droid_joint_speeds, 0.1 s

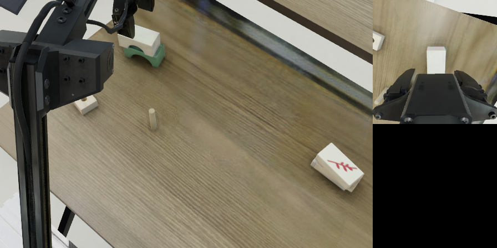R joints 30 34 -25 0 79 -76, 374 218 99, 1 0 -100, 96 27 1, 51. Camera 34 -156 617, 40 32 -86, 63 -78 0

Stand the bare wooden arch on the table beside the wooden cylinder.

[-0.01, 0.11, 0.39, -0.01, -0.34, 0.01, 0.00]
